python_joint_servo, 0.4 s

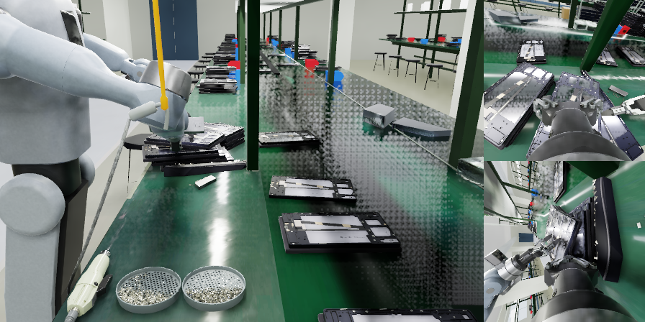R joints -169 -89 101 91 156 0 11, 265 375 76, -10 87 -49, 8 -48 -87, 0. L joints 152 -32 -93 -117 -77 23 10, 324 477 77, 63 -15 -76, -8 -99 12, 103. Camera 467 -961 472, 1 95 -32, 100 -1 0
right.servo_j([-2.947, -1.549, 1.759, 1.581, 2.730, 0.003, 0.190])
right.gripper.move(0.000)
left.servo_j([2.651, -0.557, -1.630, -2.035, -1.336, 0.408, 0.182])
left.gripper.move(0.103)

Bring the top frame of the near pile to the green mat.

right.servo_j([-2.909, -1.544, 1.800, 1.624, 2.768, 0.014, 0.237])
left.servo_j([2.657, -0.599, -1.716, -2.077, -1.352, 0.494, 0.215])
